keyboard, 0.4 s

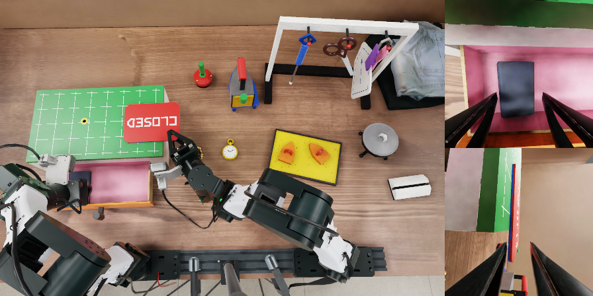R -132 782 292, -55 9 83, -3 -100 8, 35. L -399 855 167, 4 94 33, 100 -5 5, 69. Camera 903, 0 95 32, 100 0 0

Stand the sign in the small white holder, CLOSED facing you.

R> f1 x1 L> r21
